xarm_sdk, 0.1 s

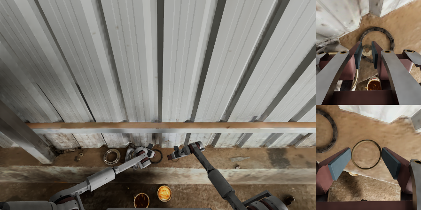R 589 -110 45, 35 9 -93, 28 -96 1, 59. L 606 53 63, 41 -15 -90, -42 -91 -4, 18. Base. Camera 113 -1 1039, 70 1 -71, 0 -100 -1
right.set_servo_cartesian([589.2, -110.1, 45.4, 179.7, -21.1, 16.2])
right.set_gripper_position(637)
left.set_servo_cartesian([605.8, 53.1, 63.1, -177.3, -25.8, -26.0])
left.set_gripper_position(198)
base.move(0.0, 0.0, 0.0)

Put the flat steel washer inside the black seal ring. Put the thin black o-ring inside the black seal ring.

right.set_servo_cartesian([589.7, -103.4, 46.7, 180.0, -21.3, 16.0])
right.set_gripper_position(591)
left.set_servo_cartesian([605.8, 43.8, 64.4, -177.6, -26.2, -26.1])
left.set_gripper_position(145)
